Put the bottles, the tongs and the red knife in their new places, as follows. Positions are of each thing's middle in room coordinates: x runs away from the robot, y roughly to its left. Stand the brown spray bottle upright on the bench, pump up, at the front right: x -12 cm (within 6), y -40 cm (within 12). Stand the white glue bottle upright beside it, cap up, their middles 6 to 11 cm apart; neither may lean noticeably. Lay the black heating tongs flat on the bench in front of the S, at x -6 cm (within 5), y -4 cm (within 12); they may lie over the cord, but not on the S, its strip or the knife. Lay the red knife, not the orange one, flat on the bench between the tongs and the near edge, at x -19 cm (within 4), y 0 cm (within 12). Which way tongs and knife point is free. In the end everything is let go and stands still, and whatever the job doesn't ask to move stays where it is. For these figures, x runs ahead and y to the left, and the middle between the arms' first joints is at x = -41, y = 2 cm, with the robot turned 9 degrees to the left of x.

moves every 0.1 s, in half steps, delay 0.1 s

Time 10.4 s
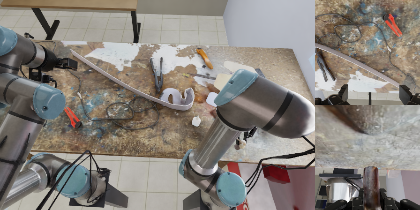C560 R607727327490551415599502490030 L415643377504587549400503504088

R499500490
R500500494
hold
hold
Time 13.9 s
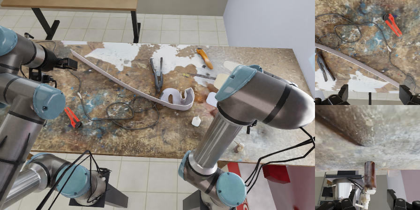C560 R609723341489551415599500487057 L415643377504587549400503504088

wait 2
R489502511502504498500
R458504531510516493500
R411508561519532485500
R363506594531552480500
R321500627541566478500
R294490648545576479500
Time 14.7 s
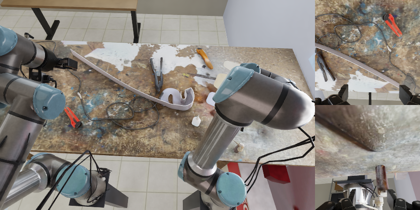C560 R600723347482557420597496476057 L415643377504587549400503504088

R335488620535562486500
R335478620532560492500
R352472609528554496500
R375472589522544499500
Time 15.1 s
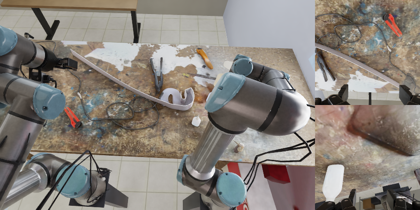C560 R578722362467570437586496450057 L415643377504587549400503504088

R412478565516532499500
R444484541510520499500
R471490522506510500500
R487494511
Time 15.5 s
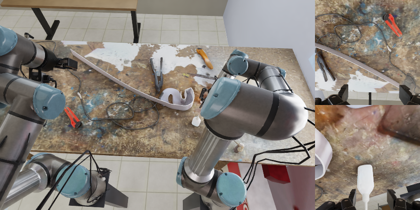C560 R566720371458575448578499437057 L415643377504587549400503504088

R494496506
hold
hold
hold
